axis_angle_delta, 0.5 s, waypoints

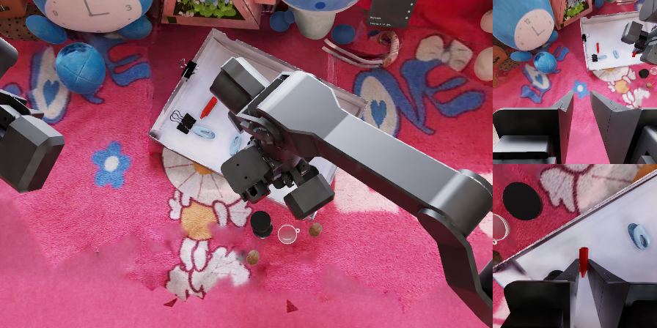R 281 -65 21, 0 1 -100, 81 59 0, 7. L 270 221 243, 37 -22 -90, -53 -85 -1, 21. Camera 111 -28 698, 24 2 -97, 6 -100 0

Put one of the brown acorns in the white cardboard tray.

right position: -0.5 0.0 2.5; rotation: -0.01 -0.10 0.99 3.2; gripper: 3.4
left position: 0.1 0.0 0.0; rotation: -0.12 0.36 0.92 0.8; gripper: 2.2
